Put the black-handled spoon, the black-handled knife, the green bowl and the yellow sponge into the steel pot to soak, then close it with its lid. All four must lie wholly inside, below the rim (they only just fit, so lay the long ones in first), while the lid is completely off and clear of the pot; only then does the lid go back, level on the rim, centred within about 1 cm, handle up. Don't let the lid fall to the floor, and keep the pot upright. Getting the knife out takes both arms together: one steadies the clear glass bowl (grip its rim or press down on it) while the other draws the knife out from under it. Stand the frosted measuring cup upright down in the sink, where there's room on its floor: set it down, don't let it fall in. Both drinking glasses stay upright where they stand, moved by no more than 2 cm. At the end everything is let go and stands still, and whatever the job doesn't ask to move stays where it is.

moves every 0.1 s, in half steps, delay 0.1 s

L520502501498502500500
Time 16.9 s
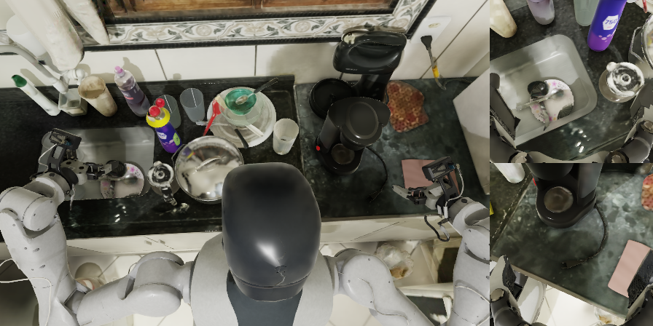C569 R615713323464556574590501543121e622712209 L391709339527558577595500467121e383723231

L540502501
L558504504496504502500
L563504506496506504500
L565504506496506504500
L564504504496506502500
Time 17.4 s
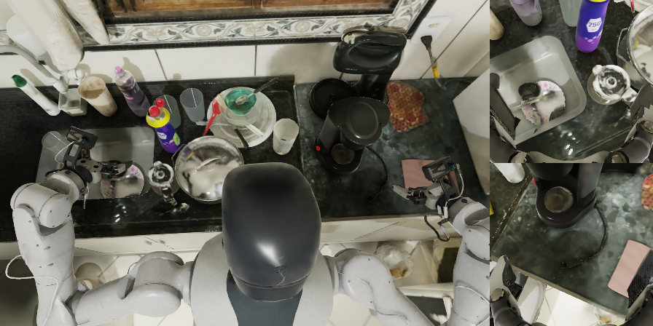C569 R615713323464556574590501543121e622712209 L406710339528561574593500464121e381720232

L564504504496506502500e490474503
L565504506496506502500e490472505
L565504506496506502500
L565504506498506502500
L565506506496506502500
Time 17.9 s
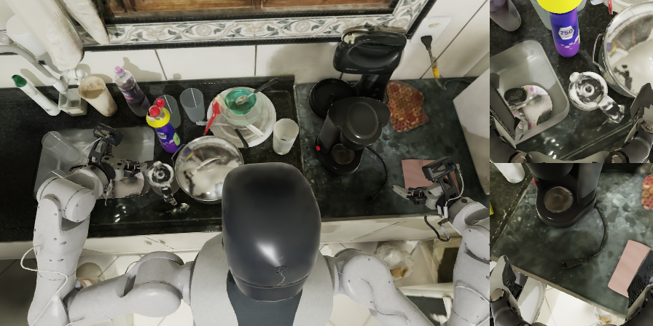C569 R615713323464556574590501543121e622712209 L420710340530564571592500461121e379714235

L565506506496506502500
L565506506496506502500
L565506506496506504500
L565506508496506504500
L565506508496506502500
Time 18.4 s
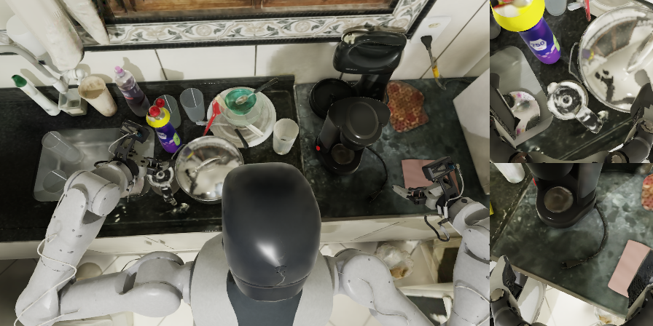C569 R615713323464556574590501543121e622712209 L437712342531567567590501457121e376703242

L565508508496506502500
L565508510496506502500
L563508510496506502500
L563508510496504504500
L563510510496504504500
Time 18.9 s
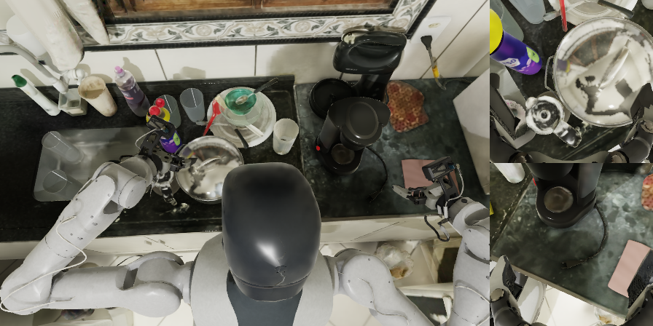C569 R615713323464556574590501543121e622712209 L451713345532569564589501454121e376690251

L563510512494506502500
L561510512494506502500
L559508514496506502500
L561506514496506502500
L561506516496504502500
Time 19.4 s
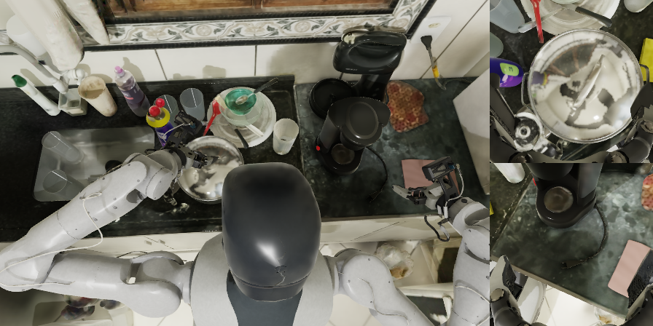C569 R615713323464556574590501543121e622712209 L468715348534573559586500450121e382673265

L561506514498504504500
L561506514498504504500
L561504514496506502500
L561504516496506500500
L561506516496504500500
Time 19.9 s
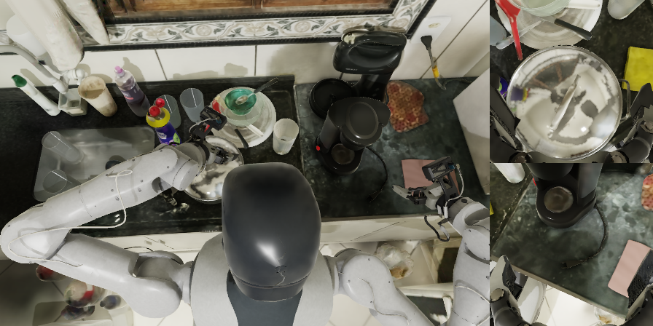C569 R615713323464556574590501543121e622712209 L483717351535576555584501446121e392662278

L563506514496504502500
L563506514498504502500e557462542
L563506516498504502500e559462538
L557508518496504504500
L559508518496504502500
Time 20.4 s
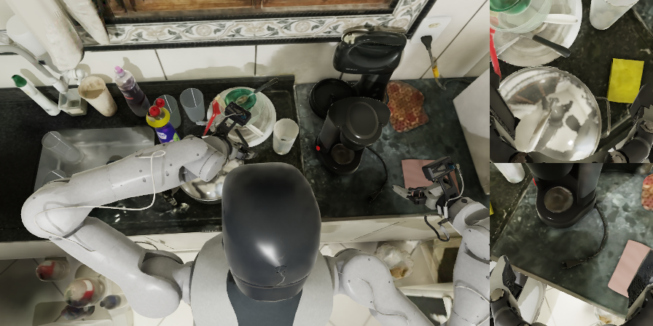C569 R615713323464556574590501543121e622712209 L498719354535579551582501443121e405655289

L563510516498506500500
L563512516498506500500
L561512518496504502500e564480530
L559512518496504502500e566480524
L535506514
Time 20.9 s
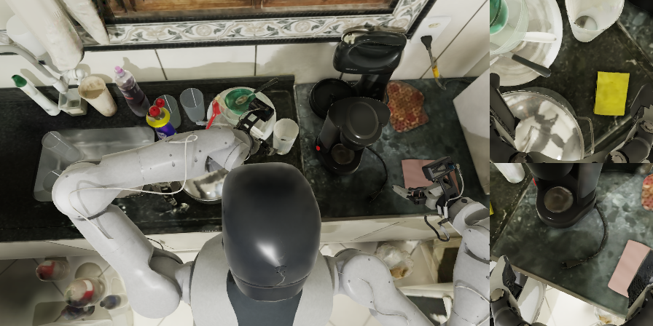C569 R615713323464556574590501543121e622712209 L512722357535581547580500440121e417652296

L529504512500502500500
L533508512
L535508510498502500500
L526504506e532490504
L520504507498502500500e528486500
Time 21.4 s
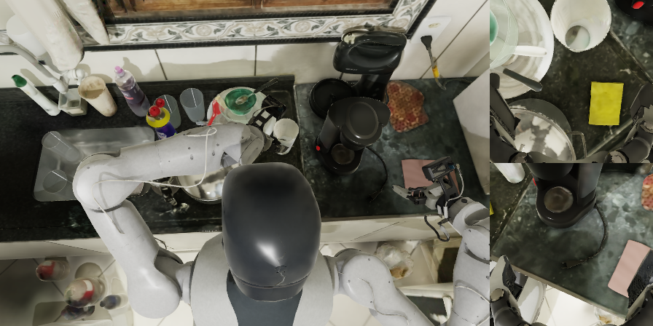C569 R615713323464556574590501543121e622712209 L519724359536582545579500439121e425651300

L517502509
L515500509
L514500505
L512502505500500498500
L512502505498502500500
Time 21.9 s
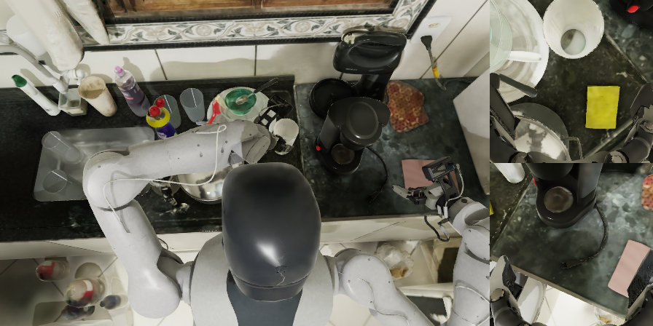C569 R615713323464556574590501543121e622712209 L522724360535582545578500438121e430649300

L512502505e518492499
L510502503e516492497
L504500504
L502498504
hold
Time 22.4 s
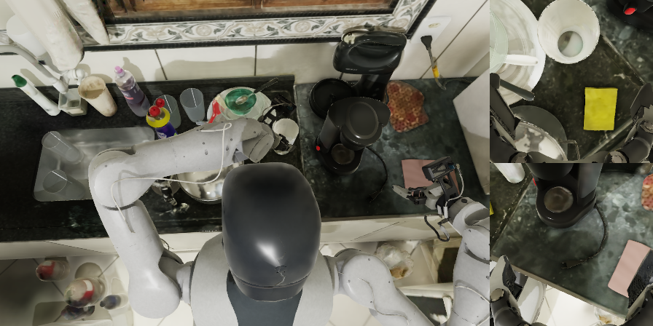C569 R615713323464556574590501543121e622712209 L524725361535583544578500437121e433650301

hold
L507512512
L513528521
L518546529
L520552531
L522554531
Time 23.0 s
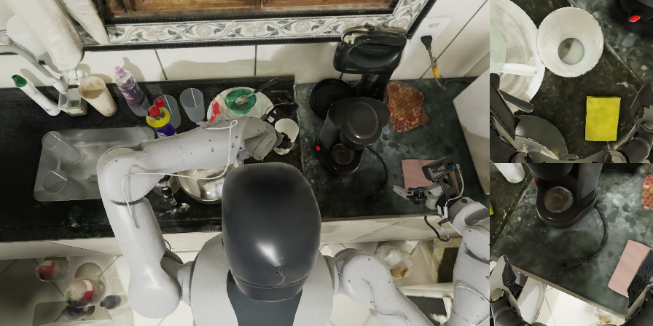C569 R615713323464556574590501543121e622712209 L528733367536582544578500437121e438654305

L522554529
L522554527
L522554527
L520546523
L515538519
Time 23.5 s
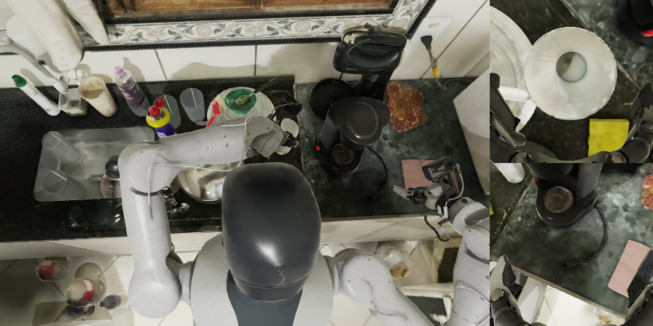C569 R615713323464556574590501543121e622712209 L533745373536582544578500437121e444660311

L507520510500500500494
L502508504500500500494
L500500502500500498488
L500500502500500498488
L500500500500500500488
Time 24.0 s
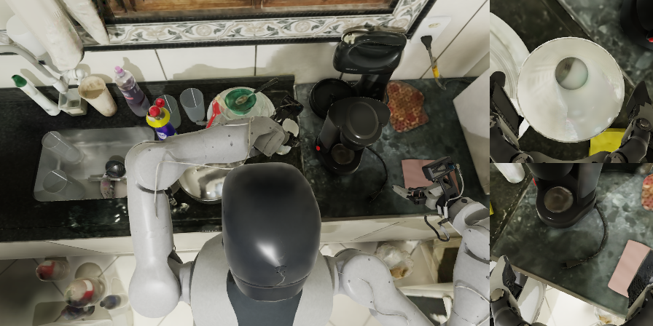C569 R615713323464556574590501543121e622712209 L533746374536582544578499438107e446662312

L502502500500500500488
L502502500500500500488
L500500500500500500488
L500500500500500500488
L500500500500500500488
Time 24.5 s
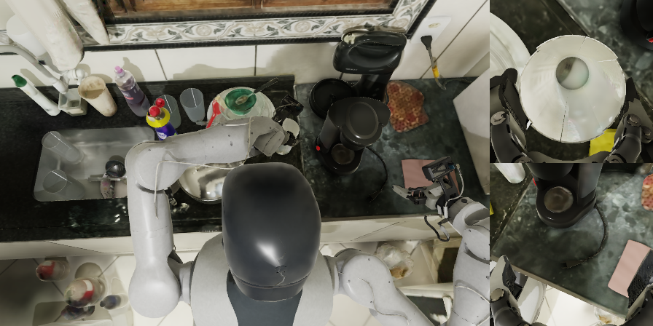C569 R615713323464556574590501543121e622712209 L533746374536582544578499437092e446662312

L500500500500500500488
L500500500500500500488
L500500500500500500494
L500500500500500500494
L500480500500500500494
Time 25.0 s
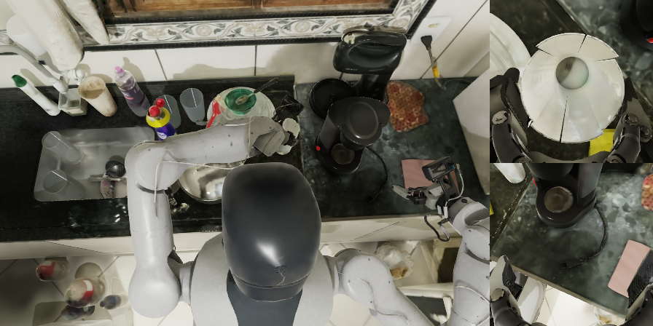C569 R615713323464556574590501543121e622712209 L533746374536582544578499437091e446661311

L500460500500500500504
L496422498
L492396499
L482380497
L474382494
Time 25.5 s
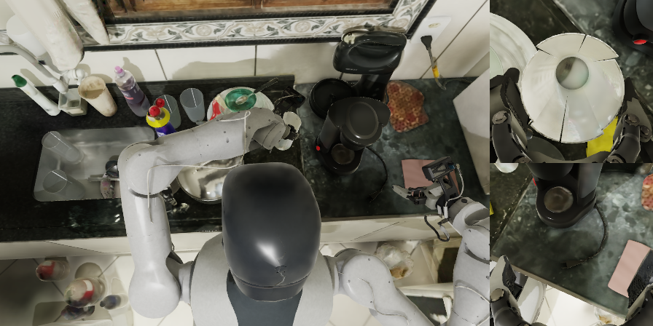C569 R615713323464556574590501543121e622712209 L532729373536583544578499437091e443655307

L463388490
L459392487
L465414488
L475436490
L487468493
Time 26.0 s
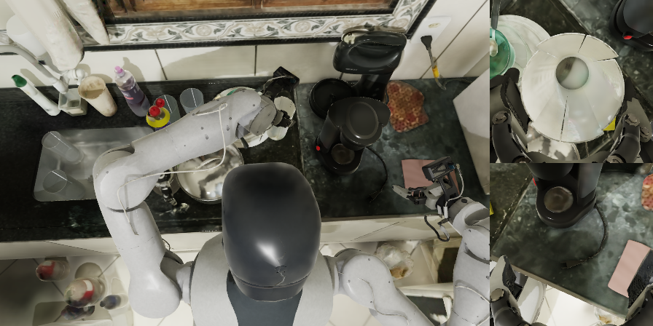C569 R615713323464556574590501543121e622712209 L523707371536582544578500437091e436646299

L496486496
L500498496
L500498496
L500498496
L500498496
hold
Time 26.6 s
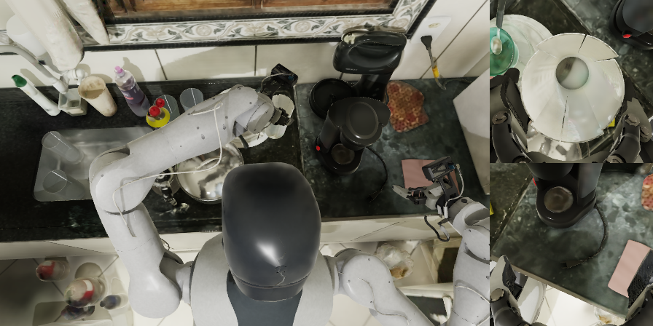C569 R615713323464556574590501543121e622712209 L523705371536582544578499438091e434645298

hold
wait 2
L480496493500498500500
L457494489500496500500
L441492486500492500500
L437492484500492500500
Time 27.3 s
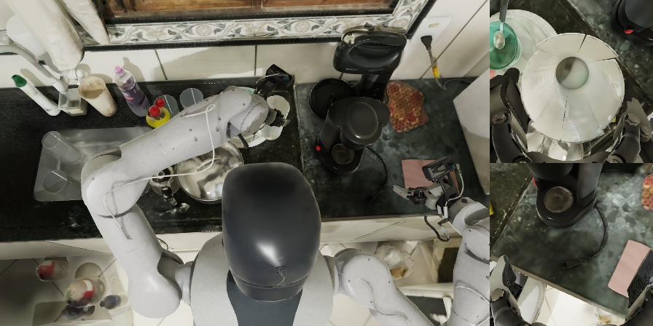C569 R615713323464556574590501543121e622712209 L516704369535582545580499439091e429644295

L433490481500492500500
L427490481500492502500
L437492484500492502500
L439492484500492500500
L433492483500492500500
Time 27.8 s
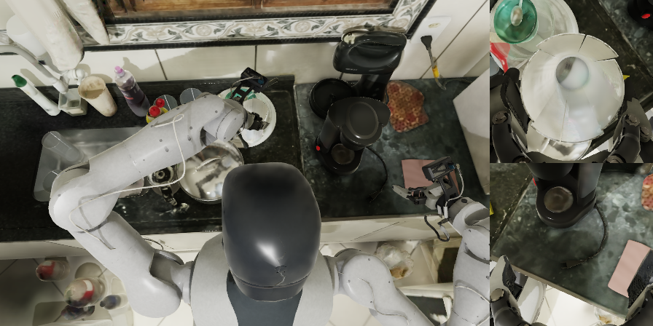C569 R615713323464556574590501543121e622712209 L499701364532582547583499445091e416644286

L437492486500492500500
L441492486500492500500
L441492484500494502500
L437492482500492502500
L437494482500492500500
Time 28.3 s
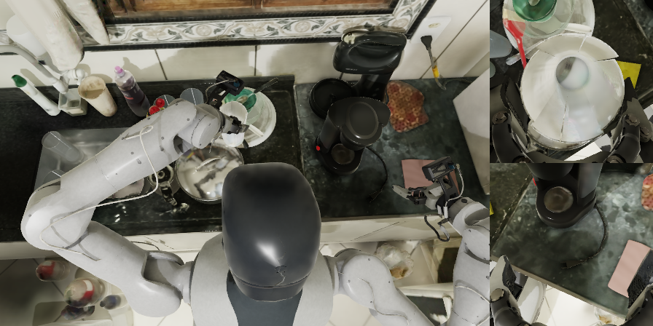C569 R615713323464556574590501543121e622712209 L485698360529582549586499449091e406646278

L437496482500492500500
L435496484500492500500
L437498484502492500500
L437500482502492500500
L437502482500494500500
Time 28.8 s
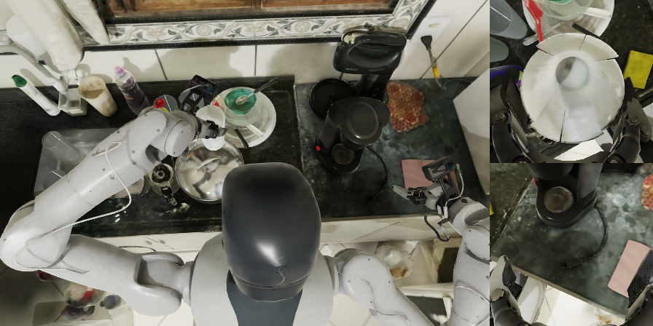C569 R615713323464556574590501543121e622712209 L468697355526582551590500456091e395651268

L437502484500494500500
L433506483500492500500
L428508479500492500500
L441506482500492500500
L441506484500492498500
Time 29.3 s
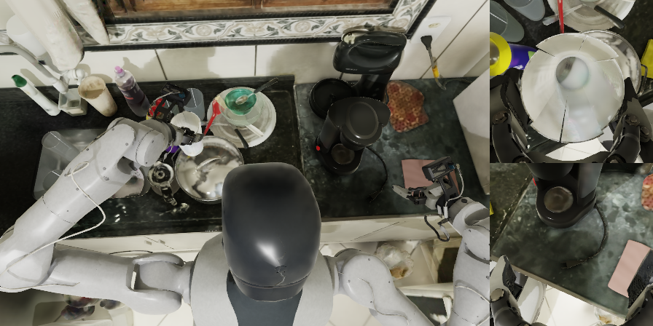C569 R615713323464556574590501543121e622712209 L453698351522582553592500461091e387659260

L435508482500492500500
L441508484500494500500
L447506486500494500500
L441508488500492498500
L437510492500492498500
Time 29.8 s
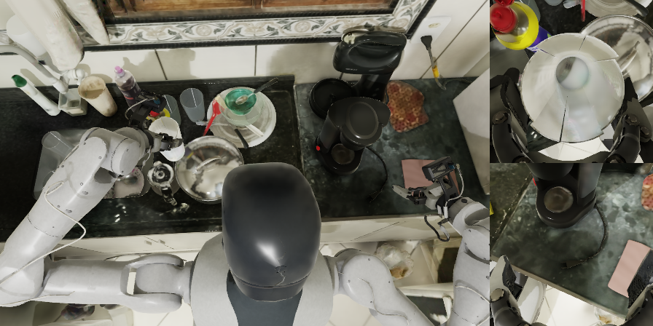C569 R615713323464556574590501543121e622712209 L436699347519582554595500467091e381671254

L439514494500494500500
L440516502500494500500
L440518508500494498500
L441520514
L443524518
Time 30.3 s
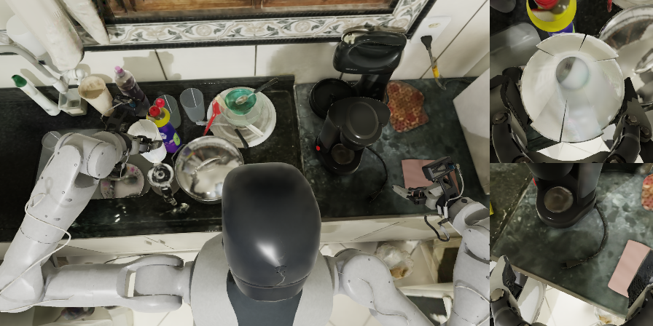C569 R615713323464556574590501543121e622712209 L423703348517582555596500470091e377681251

L445528524
L448532528
L450530533e500496500
L453530539e502488502
L451530539
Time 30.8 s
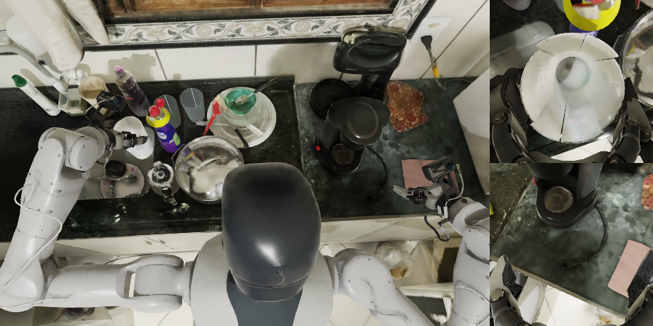C569 R615713323464556574590501543121e622712209 L409710356517582554596500470091e377683251

L447530542
L454530537
L452530537
L451534539
L454532535
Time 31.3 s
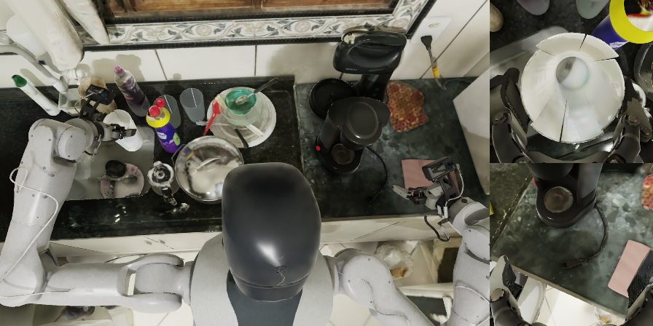C569 R615713323464556574590501543121e622712209 L398716365517582555596500470091e378680253

L458532533
L458534535
L458544533
L462550531
L468556526
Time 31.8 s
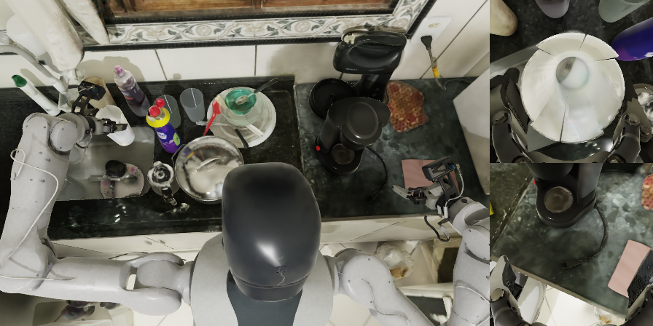C569 R615713323464556574590501543121e622712209 L388724373517582555596500471091e379676259

L473560522
L481566515
L487568513
L495570508
L498570504
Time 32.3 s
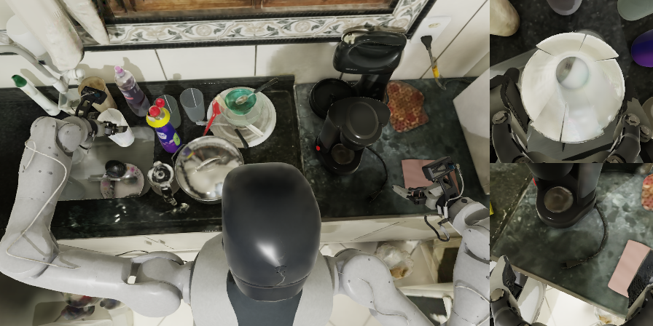C569 R615713323464556574590501543121e622712209 L384739377517582555596500471091e380676264

L500570502
L500572504
L500572502
L498572500
L498570500
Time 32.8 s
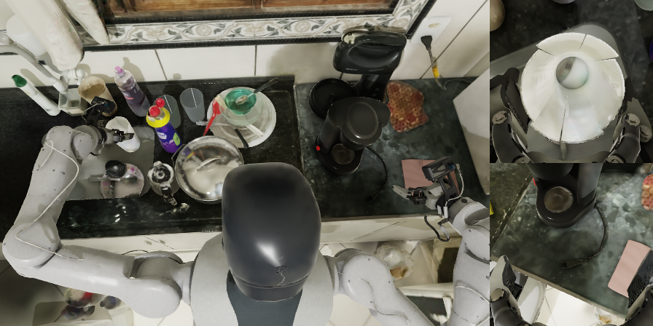C569 R615713323464556574590501543121e622712209 L384757378517582555596499471091e381678268

L500570500
L500570500
L498570498
L498570498
L498570498
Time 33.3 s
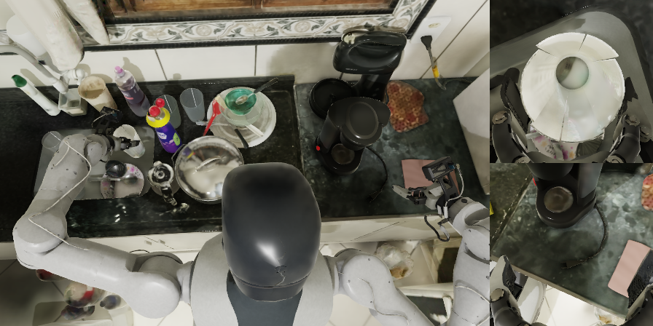C569 R615713323464556574590501543121e622712209 L384771378517582555596499471091e381681273

L500558498
L500544498
L500530502
L500526502
L500514502
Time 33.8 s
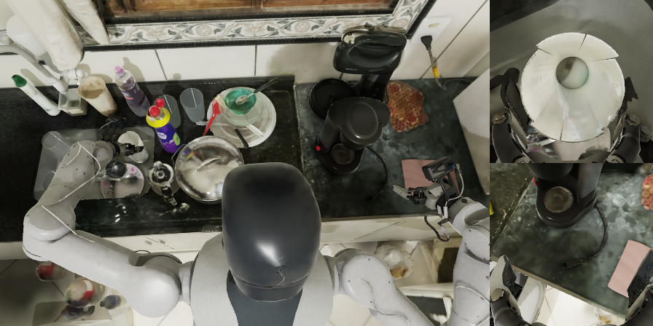C569 R615713323464556574590501543121e622712209 L384782377517583554596499471091e383683278

L500506502
L500500504502500500524
L502500504502500500524
L502500504502500500516
hold
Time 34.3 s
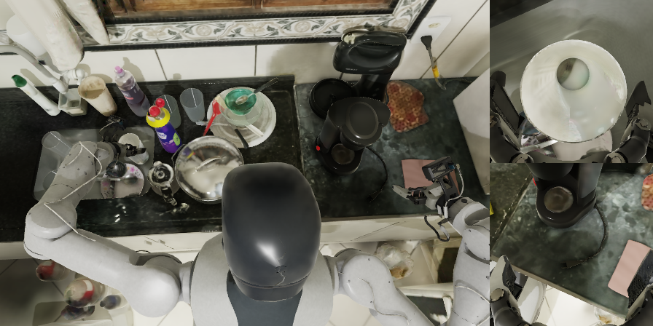C569 R615713323464556574590501543121e622712209 L384782377517582554596500471114e383684278

hold
hold
hold
L500482496
L499462490
L493430482e480496443
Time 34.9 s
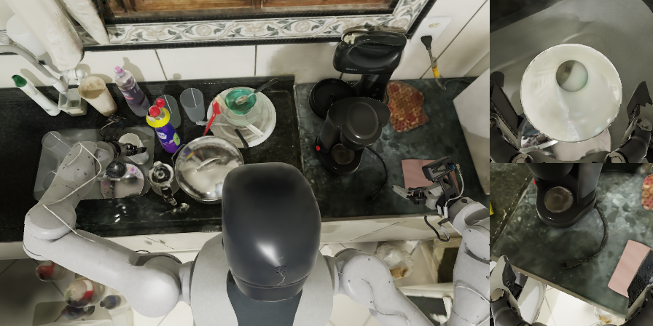C569 R615713323464556574590501543121e622712209 L384777376517582554596500471114e381684273

L492410476e477500429
L500392476
L506390468
L513396457
L519400453
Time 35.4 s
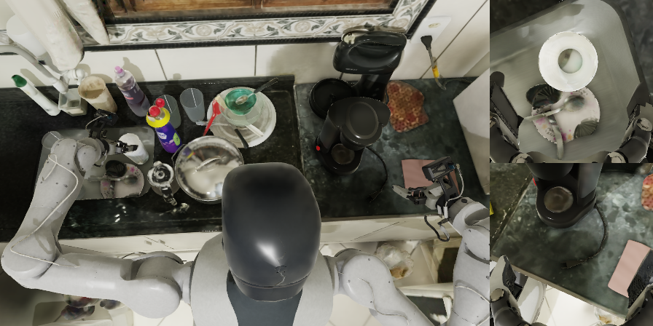C569 R615713323464556574590501543121e622712209 L384754367516583553596500471114e377689256

L523398452
L523396450
L521400452
L521404452
L516426463
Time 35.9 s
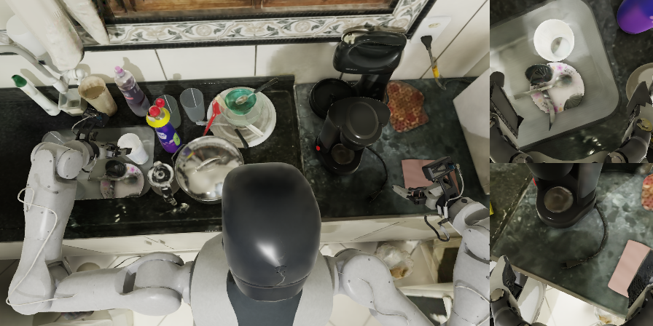C569 R615713323464556574590501543121e622712209 L389731355517582554596500471114e376702246

L510446471
L505474484
L502490494
L500502496
L500502496
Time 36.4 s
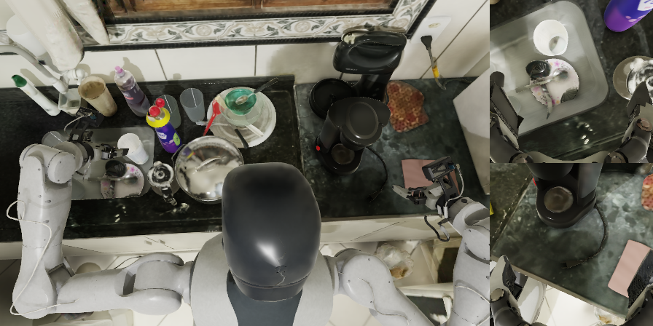C569 R615713323464556574590501543121e622712209 L390726352517582555596500471114e376704245

L500502496
L500502496
L500502496
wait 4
R487488511500500500494
R471478520500498502494
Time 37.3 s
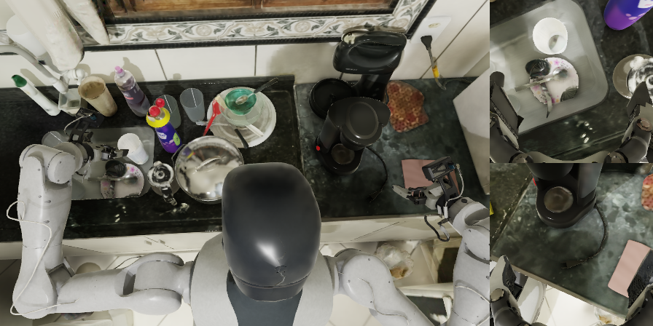C569 R615712324464556575591502542120e623711211 L390726352517582555596500471114e376705245

R444460536502494502488
R429448549502494504488
R417442554502492504488
R416440556502490502488
R416440556504490502488
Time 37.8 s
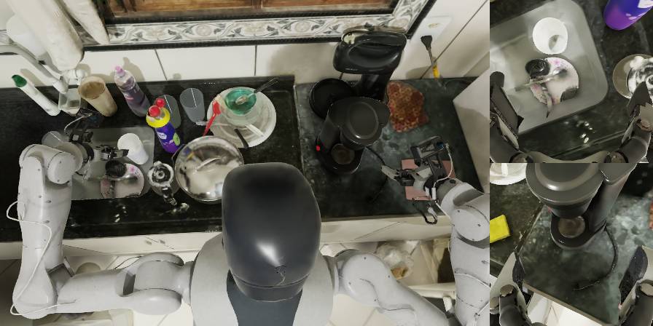C569 R599700335460554574589505545100e631707223 L390726352517582555596500471114e376705245

R416438556504490504488
R416438556502490504488
R416438556502492504488
R414438556504492504488
R411438554504490504488
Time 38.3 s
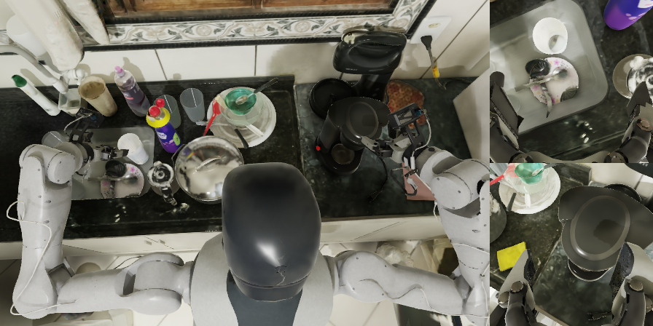C569 R580685349455550574587507549079e639701250 L390726352517582555596500471114e376705245

R413438554502490506488
R413438552502490506488
R431448541504492504488
R446460528504492504488
R473478514500496502488
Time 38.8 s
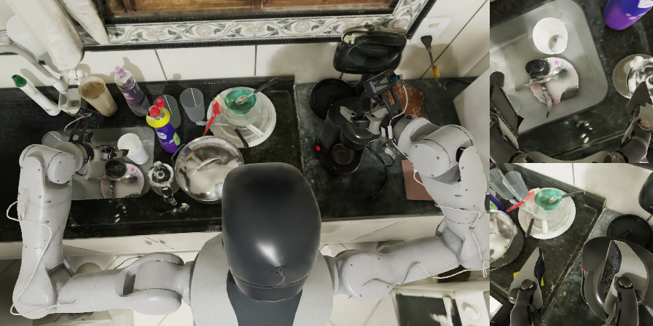C569 R563672361449547572584509554058e637698277 L390726352517582555596500471114e376705245

R490494505500498500488
R498498502500500500488
R500500502500500500488
R500500500500500500492
hold
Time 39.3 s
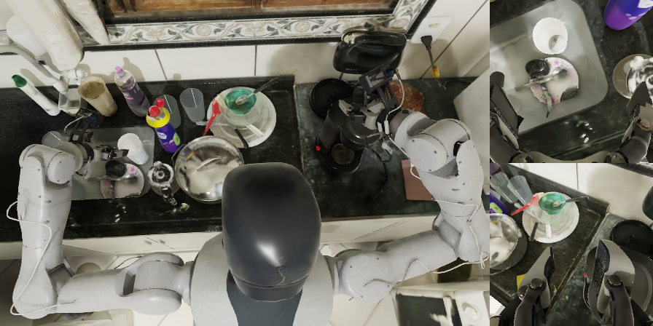C569 R562671361448547571583509555039e636697281 L390726352517582555596500471114e376705245

hold
hold
R494504504498500500500e498500504
R479514515490496505500e493496517
R458530529483490509500e486494533
R437546540473486512500e477492550
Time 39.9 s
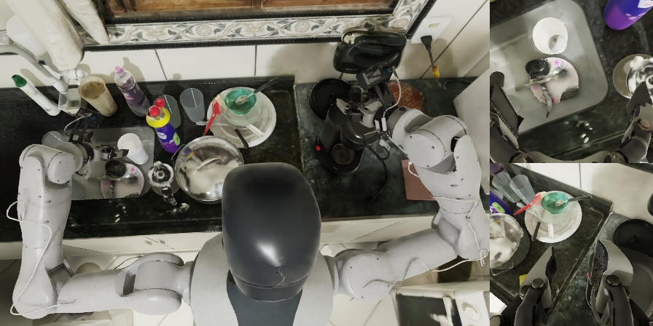C569 R558674364445549567581515556038e633696285 L390726352517582555596500471114e376705245

R419564550467484512500e466486564
R404580557461486513500e457482573
R394596561455488509500e447478578
R390610562454492505500e435472583
R392622559456496499500e427470579
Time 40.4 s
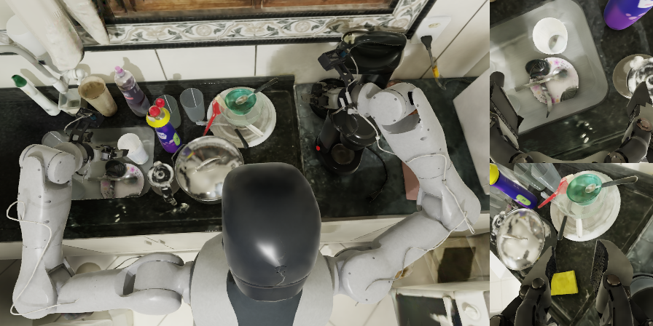C569 R533697379433563538572545553038e621691302 L390726352517582555596500471114e376705245

R404632557457502493500e419466574
R418634556461508487500e412464568
R438630554469512480500e410464558
R458620555476516478500e409466548
R478604556486518477500e414468538
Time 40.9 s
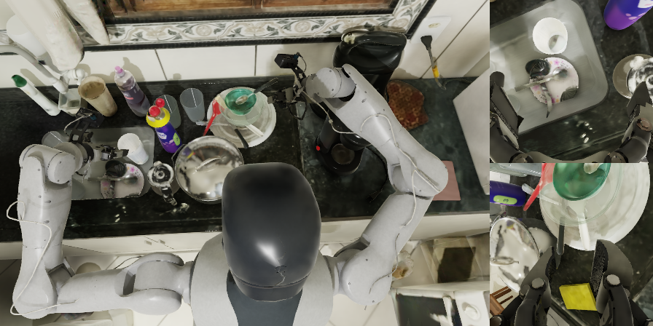C569 R517728393445580524582548531038e602684316 L390726352517582555596500471114e376705245

R494584555492518474500e420472530
R504562552498516476500e427476523
R505542546503514480500e439480514
R508526536503510486500e455484509
R505512522501506492500e472490504
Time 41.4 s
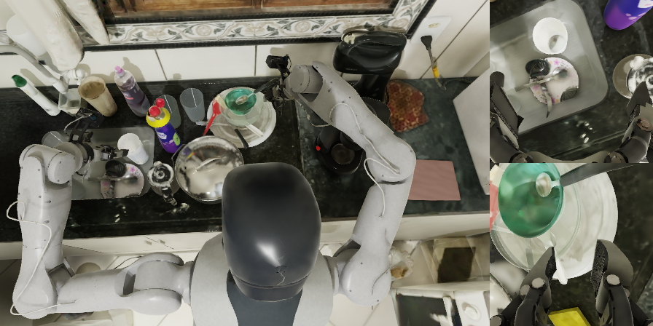C569 R518741404461587529592535520038e588679321 L390726352517582555596500471114e376705245

R503504510e488496503
hold
hold
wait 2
L520494493498498500495
L537490487496498500495
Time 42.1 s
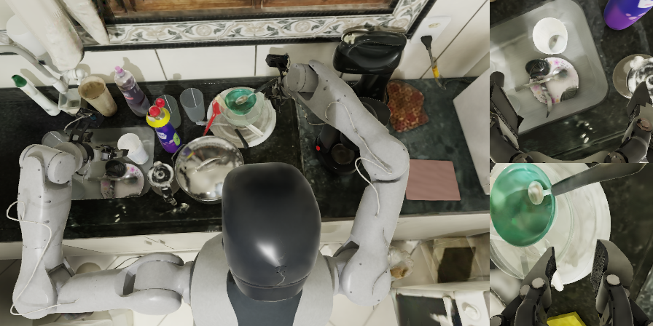C569 R518741405462588530592533519038e586678321 L391726351516582554596499472113e376704245

L553486482496498502490
L557486480494496502493
L559484480494498502489
L559484480496498502493
L559484480496498502489
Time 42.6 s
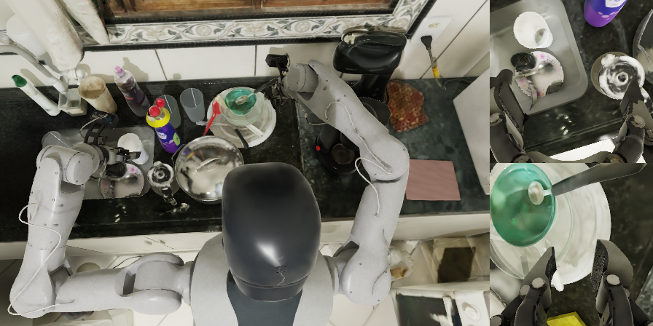C569 R518741405462588530592533519038e586678321 L406722346513585551597499476097e376700246

L559484480494498502493
L557484482494498502489
L559486482496498502493
L559488486496498502489
L561488490494498502492
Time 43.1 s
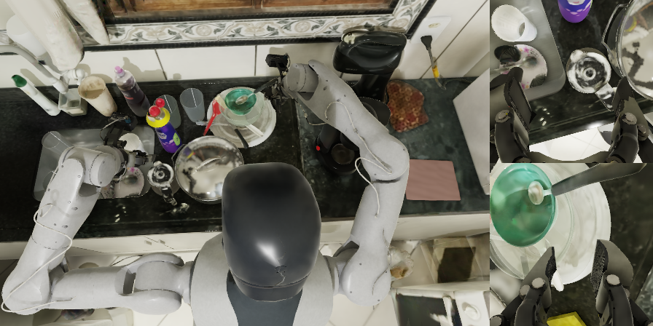C569 R518741405462588530592533519038e586678321 L421719341511588546598499479081e376690250

L562490500496494502488
L563492506496490504492
L561498510494488506489
L559500516494486506492
L558504520494486504489e536422554
